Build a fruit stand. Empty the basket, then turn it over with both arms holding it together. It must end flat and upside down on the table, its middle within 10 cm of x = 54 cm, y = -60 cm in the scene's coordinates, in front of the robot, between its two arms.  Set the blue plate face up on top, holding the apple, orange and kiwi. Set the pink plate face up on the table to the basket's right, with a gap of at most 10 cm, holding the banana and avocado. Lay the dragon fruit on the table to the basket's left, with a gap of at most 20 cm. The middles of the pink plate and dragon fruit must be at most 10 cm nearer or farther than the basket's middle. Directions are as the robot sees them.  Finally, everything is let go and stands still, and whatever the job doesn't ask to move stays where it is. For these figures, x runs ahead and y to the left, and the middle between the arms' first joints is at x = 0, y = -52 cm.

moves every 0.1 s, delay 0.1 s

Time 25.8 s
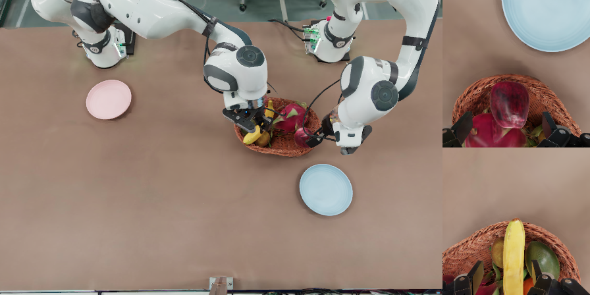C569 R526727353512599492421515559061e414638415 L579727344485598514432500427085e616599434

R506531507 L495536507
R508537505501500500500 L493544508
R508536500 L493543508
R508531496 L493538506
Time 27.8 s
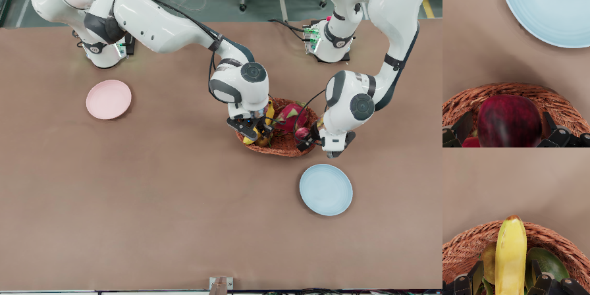C569 R529744354512599492421514559061e419648414 L576747348485598514432500427085e614604425

R500503503
R500503503
R500503503
R500503503
R500503503
R499503503501500500460 L500499499500500500460
R499503503501500500460 L500499499500500500460
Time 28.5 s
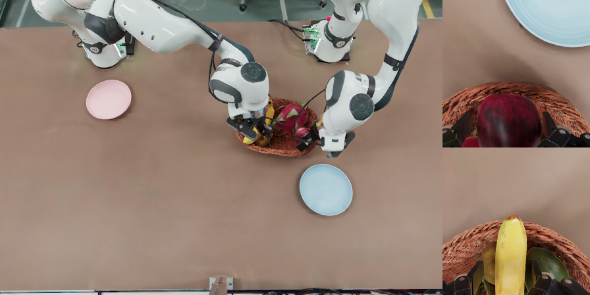C569 R529744354512599492421514559060e419648414 L576747348485598514432500427084e614604425

R499503503501500500460 L501499499500501500460
R499503503501500500460 L501500500500501500460
R498502503501500500465 L501500500500501500460
R498502503501500500465 L501500500500501500460
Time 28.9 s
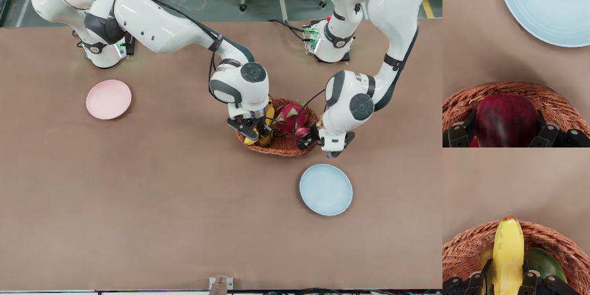C569 R530744353512599492421515559035e419648414 L576747348485598514432500427068e614604425

R498502503501500500465 L501500500500501500460
R498502503
R498502503
R498502503
R497502503
R497502503
R497502503
R497502503
R497502503
